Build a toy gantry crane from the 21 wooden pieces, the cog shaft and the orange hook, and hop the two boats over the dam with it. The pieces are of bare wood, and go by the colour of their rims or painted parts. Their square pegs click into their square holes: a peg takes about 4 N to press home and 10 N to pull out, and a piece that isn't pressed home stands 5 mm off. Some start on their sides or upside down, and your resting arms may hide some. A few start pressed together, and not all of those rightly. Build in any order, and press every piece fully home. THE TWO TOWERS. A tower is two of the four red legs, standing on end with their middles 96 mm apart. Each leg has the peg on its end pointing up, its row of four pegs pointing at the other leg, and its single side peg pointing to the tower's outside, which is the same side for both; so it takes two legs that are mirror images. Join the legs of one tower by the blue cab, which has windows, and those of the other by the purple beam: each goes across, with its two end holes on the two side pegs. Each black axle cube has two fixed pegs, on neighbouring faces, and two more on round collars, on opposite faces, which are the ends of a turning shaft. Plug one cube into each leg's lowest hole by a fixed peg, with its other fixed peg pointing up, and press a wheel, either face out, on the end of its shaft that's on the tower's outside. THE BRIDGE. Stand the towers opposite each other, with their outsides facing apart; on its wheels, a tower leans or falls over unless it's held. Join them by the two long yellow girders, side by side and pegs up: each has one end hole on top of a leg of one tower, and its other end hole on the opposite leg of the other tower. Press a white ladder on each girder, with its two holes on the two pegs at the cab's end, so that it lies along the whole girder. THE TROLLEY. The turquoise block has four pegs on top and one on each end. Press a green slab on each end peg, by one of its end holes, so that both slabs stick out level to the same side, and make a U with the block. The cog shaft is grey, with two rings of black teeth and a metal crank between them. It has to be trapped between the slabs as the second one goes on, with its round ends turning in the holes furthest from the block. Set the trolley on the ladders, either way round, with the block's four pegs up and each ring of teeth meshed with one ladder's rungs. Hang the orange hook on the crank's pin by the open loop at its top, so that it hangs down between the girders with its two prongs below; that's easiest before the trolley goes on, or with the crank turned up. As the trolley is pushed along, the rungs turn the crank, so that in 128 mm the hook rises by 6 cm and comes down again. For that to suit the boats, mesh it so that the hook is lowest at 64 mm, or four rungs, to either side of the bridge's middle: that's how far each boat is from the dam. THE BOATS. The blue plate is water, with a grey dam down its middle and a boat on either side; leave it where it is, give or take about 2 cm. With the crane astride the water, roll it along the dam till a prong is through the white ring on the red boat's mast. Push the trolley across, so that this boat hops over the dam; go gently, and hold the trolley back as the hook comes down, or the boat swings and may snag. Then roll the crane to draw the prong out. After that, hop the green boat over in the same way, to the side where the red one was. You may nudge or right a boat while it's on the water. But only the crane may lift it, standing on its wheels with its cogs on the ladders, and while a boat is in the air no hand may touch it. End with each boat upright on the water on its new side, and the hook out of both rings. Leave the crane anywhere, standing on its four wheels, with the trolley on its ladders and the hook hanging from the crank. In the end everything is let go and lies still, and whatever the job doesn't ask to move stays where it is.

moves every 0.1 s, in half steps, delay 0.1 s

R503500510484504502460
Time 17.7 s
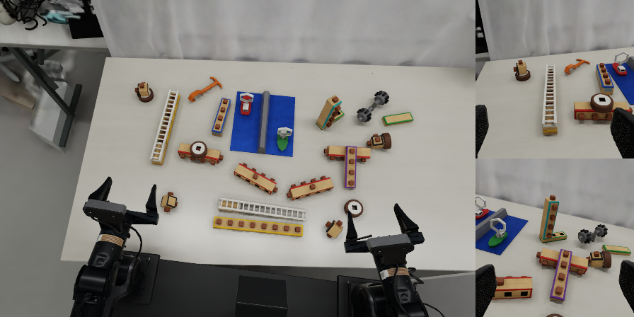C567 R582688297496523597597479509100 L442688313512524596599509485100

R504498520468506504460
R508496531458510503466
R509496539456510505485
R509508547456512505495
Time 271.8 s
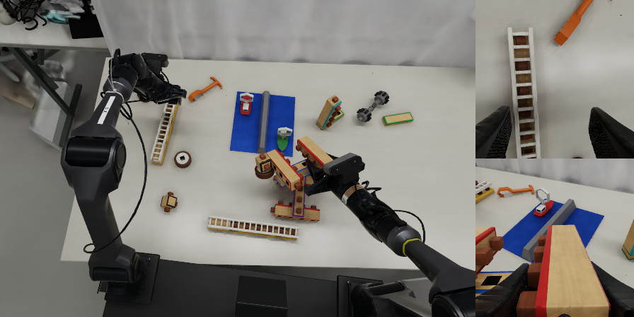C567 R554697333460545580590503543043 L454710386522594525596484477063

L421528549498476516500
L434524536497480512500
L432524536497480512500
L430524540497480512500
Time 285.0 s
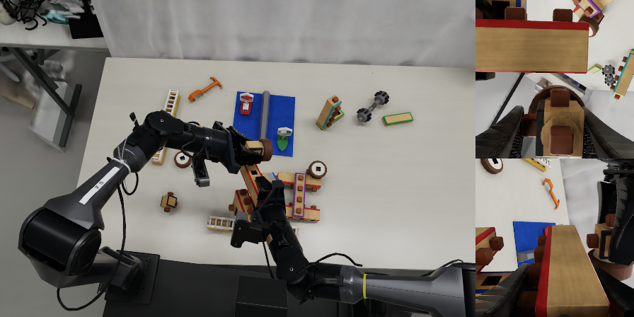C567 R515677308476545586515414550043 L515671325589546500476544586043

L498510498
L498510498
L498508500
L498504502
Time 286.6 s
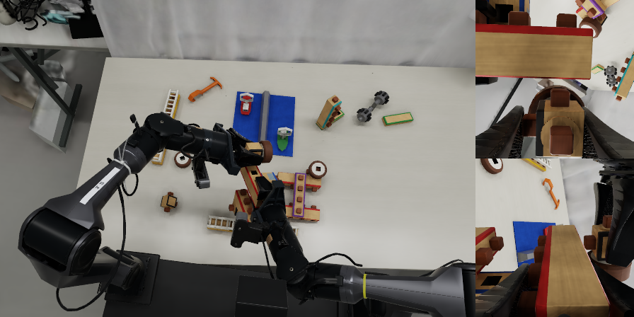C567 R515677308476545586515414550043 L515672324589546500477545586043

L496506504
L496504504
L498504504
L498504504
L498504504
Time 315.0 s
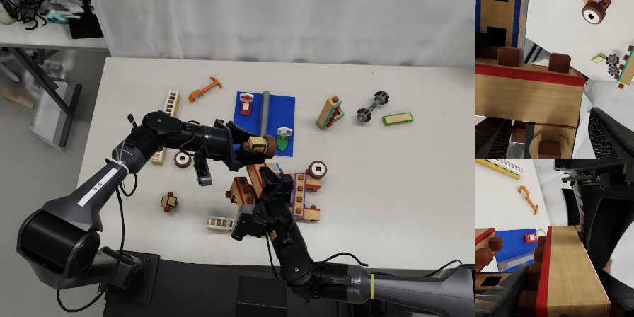C567 R516669310476537590524413542043 L516668325591542502477545586062

R495524494495496493490
R495518494497496494490 L502496498
R495512494 L502492500
R496510496 L502492502
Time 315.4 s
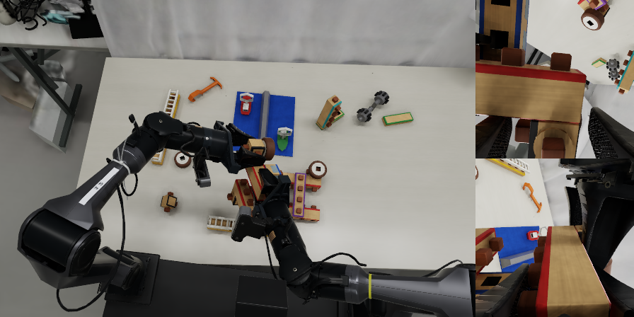C567 R516671310476538589521412543043 L516669324590543500478545587062

R496506496 L502492504
R496506496 L502492504
R496504496 L502492504
L503492506
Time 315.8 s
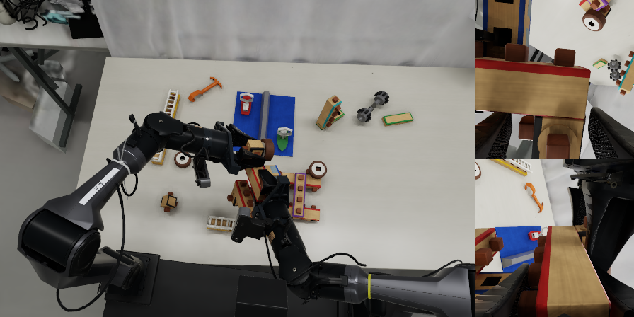C567 R515671310476539589520412543043 L516669324590543500479545587062

L501494506
L501494506
L500494504
L500494504
L500496504
hold
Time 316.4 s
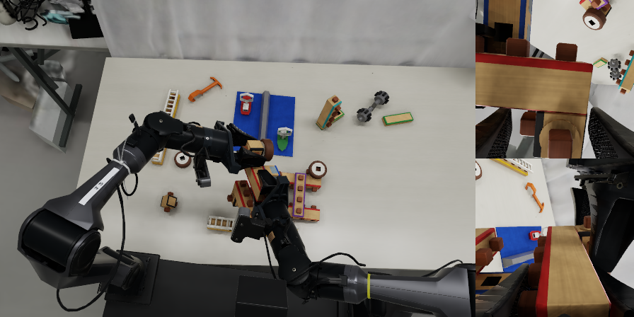C567 R515671310476539589520412544043 L516668325590543501478545587062

hold
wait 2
L480492500
L460482499
R526496515489498491490 L447476496
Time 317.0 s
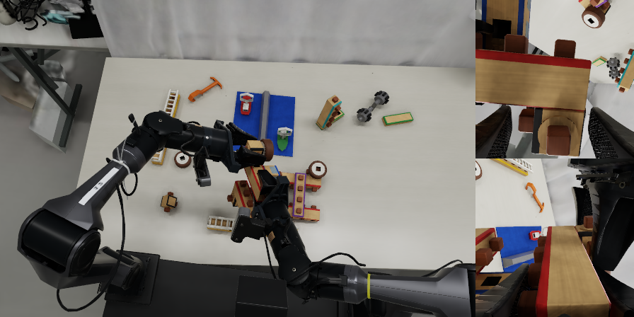C567 R515671310476539589520412544043 L515667326591542502477545586062

R554494530478496484490 L445478490
R556490530478496482490 L456486489
R560478533478494482490 L473494489
R560474533476492485490 L487500489
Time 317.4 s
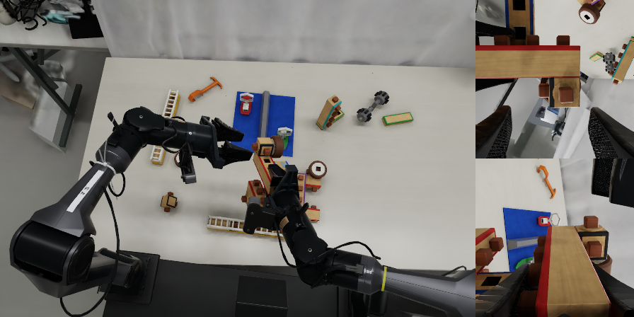C567 R524672314480552583511417555043 L508664326591541502478545586062

R545474527481490488490 L493500491
R547474527481488488490 L493500493
R552472530479488488490 L493502493
R539470526485490492490 L493502493
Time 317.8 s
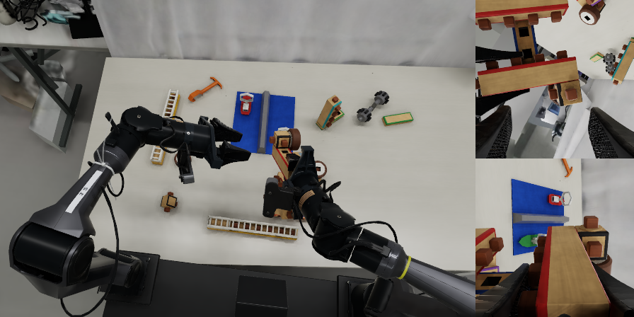C567 R534671319485564575503424565043 L507664325591541502478545586062

R541468527485488490490 L495502493
R552468532481490488490 L498500496
R550470533483490488490
R552484532478488484490
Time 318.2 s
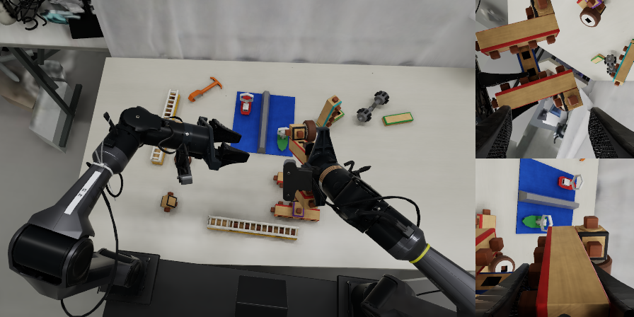C567 R543668324488574566494433574043 L507664324591542501478545587062

R556494536476488485490
R548498533478488486490
R544516531481488488490
R542532533483490490490
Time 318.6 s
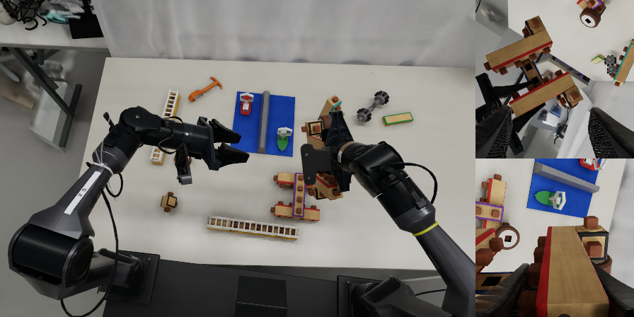C567 R555669329494585553483447583043 L507664324591542501478545587062

R540538532485492492490
R540544532487492489490
R540548532487492489490
R536544530487492491490
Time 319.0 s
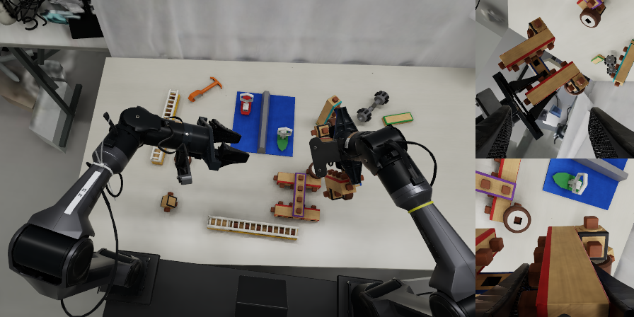C567 R562676333499590544478457588043 L507664324591542501478545587062

R538548532487492491490
R540552534487494489490
R538546532489494491490
R540546534489494491490
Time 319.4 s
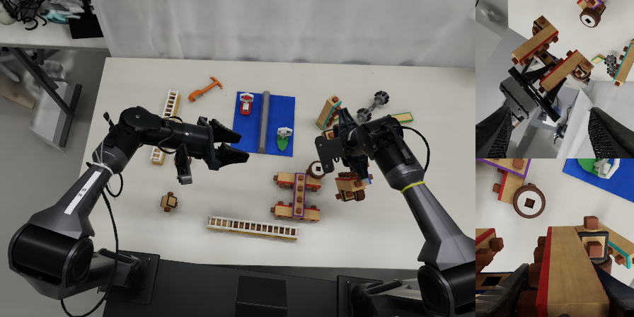C567 R570688336505595531472471592043 L507664324591542501478545587062

R545548537489492489490
R543542537491492489490
R545546537491492489490
R549550539488492487490
